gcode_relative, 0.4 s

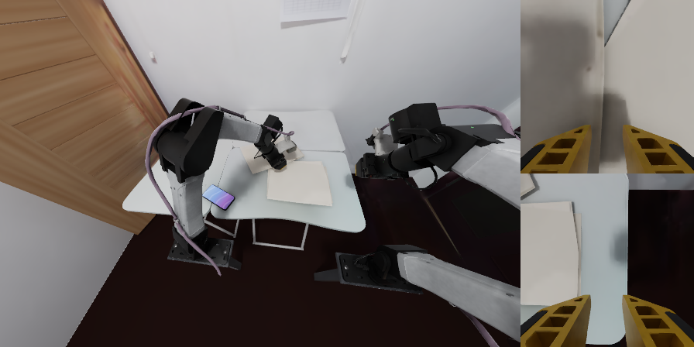R 261 -253 161, 45 0 -89, 1 -100 1, 26. L 385 22 39, 23 -41 -88, -86 -52 2, 25. Camera -60 31 554, 59 12 -80, 12 -99 -6

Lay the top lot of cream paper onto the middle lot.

T1 G91 G1 X0.0 Y0.0 Z0.0 A0.0 B0.0 C0.0 S25.9
T2 G91 G1 X0.2 Y-0.7 Z-3.2 A0.1 B0.1 C-0.1 S26.0
